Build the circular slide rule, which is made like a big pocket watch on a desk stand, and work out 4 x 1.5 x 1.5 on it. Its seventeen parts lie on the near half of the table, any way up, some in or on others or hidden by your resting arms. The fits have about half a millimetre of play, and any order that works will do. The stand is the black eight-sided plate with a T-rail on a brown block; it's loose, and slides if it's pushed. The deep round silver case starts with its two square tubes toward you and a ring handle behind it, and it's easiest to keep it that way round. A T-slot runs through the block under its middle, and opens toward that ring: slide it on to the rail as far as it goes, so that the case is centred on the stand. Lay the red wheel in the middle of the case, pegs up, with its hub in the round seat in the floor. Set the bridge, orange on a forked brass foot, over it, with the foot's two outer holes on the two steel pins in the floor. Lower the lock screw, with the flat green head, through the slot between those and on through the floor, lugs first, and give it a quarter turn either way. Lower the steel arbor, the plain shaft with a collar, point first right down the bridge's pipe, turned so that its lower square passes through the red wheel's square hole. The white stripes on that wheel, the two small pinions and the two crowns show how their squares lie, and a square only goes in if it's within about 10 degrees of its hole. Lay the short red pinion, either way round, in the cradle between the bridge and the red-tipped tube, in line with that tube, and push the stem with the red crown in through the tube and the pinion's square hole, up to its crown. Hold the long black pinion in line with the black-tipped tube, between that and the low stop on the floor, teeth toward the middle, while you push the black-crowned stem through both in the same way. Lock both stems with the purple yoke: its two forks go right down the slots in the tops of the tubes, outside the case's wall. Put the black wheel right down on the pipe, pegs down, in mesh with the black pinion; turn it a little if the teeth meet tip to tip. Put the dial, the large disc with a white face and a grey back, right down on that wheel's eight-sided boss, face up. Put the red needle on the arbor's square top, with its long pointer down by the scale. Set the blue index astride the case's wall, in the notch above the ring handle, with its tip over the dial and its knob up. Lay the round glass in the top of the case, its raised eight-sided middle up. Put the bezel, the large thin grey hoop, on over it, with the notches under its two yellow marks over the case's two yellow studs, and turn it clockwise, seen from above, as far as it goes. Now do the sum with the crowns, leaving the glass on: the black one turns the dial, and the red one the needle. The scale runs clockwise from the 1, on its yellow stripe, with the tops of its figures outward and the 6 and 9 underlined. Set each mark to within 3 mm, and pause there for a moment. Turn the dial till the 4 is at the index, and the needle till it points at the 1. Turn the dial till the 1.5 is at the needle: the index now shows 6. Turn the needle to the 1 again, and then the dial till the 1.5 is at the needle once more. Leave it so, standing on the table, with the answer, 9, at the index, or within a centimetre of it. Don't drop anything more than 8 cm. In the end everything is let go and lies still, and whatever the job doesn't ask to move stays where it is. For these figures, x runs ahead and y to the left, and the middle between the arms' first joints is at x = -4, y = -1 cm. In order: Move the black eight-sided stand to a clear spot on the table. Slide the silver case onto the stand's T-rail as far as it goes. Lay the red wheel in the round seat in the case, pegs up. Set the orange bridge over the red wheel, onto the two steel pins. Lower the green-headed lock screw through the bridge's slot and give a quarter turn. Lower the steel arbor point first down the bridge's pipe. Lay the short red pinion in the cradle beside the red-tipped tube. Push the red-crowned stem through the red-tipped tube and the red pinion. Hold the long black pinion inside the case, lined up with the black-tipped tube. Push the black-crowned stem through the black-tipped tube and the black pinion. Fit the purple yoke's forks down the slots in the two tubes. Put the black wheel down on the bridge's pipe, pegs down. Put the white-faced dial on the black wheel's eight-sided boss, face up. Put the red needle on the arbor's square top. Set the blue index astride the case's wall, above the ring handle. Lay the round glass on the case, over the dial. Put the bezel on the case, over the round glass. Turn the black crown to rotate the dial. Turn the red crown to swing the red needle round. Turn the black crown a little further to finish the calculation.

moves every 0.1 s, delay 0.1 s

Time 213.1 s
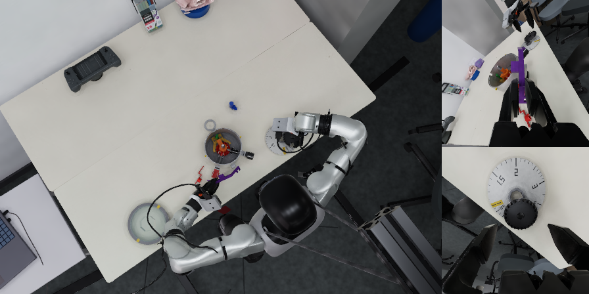C579 R563845331501600500516500599081e594782318 L492832288559530575546564439009e469785228

R498499501 L497493508520492509492
L500494508519492511492
L501494508519492512492
L503495508518492514492
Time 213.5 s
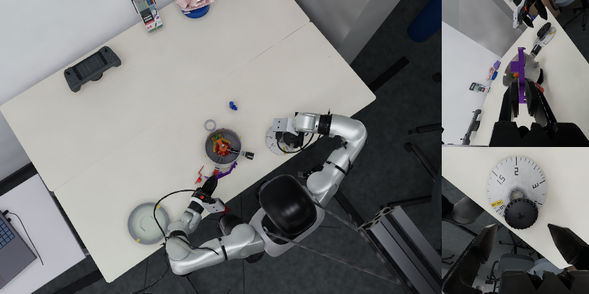C579 R562844331501600500516499599081e593782319 L491830291548520585544579457009e469786227

L505495508518493515492
Re498494500 L508495509517493516492
Re498493500 L510495509516494517492
L512494510516494517492
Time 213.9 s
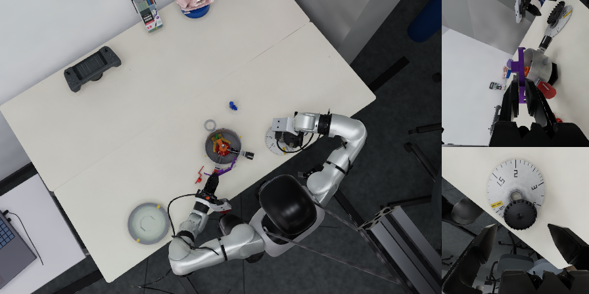C579 R561844332499600502515498599081e593781319 L492830294535510593530593479009e469789227

R504503497 L513494510515495518492
L516494511515495519492
R499498501 L517493511515495519492
R499498501 L517495510514496518492
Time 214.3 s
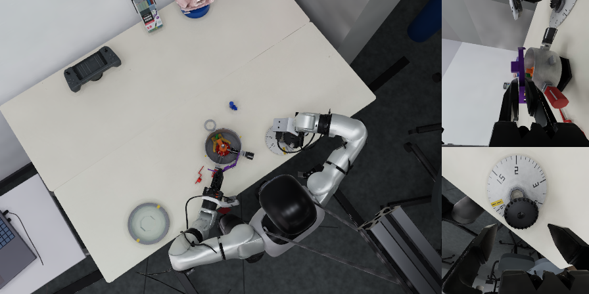C579 R563844331501600500516499599081e593781318 L496829298528503596509599494009e468794230

R499499500 L516497510513497518492
L511505506509498512492
L505510502505499506492
L501513500503500503492
